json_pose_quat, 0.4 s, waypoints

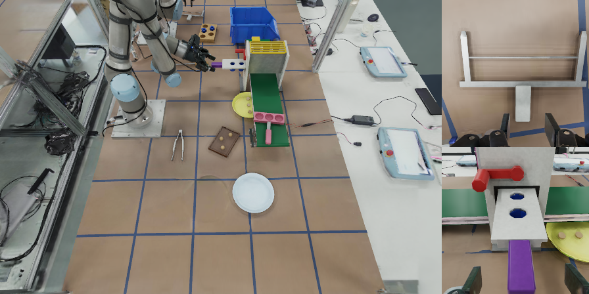R 401 -123 147, 87 -2 -49, -2 -100 0, 86. L 213 560 94, -2 -14 -99, 98 -18 1, 41. Camera 427 -1124 998, 0 50 -87, 100 -1 -1
{"right": {"position": [0.401, -0.123, 0.147], "rotation": [0.005, 0.864, -0.008, 0.503], "gripper": 0.086}, "left": {"position": [0.213, 0.560, 0.094], "rotation": [0.048, 0.767, 0.637, -0.053], "gripper": 0.041}}

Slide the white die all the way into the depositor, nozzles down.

{"right": {"position": [0.401, -0.123, 0.146], "rotation": [0.006, 0.866, -0.007, 0.501], "gripper": 0.046}, "left": {"rotation": [0.043, 0.766, 0.639, -0.052], "gripper": 0.042}}
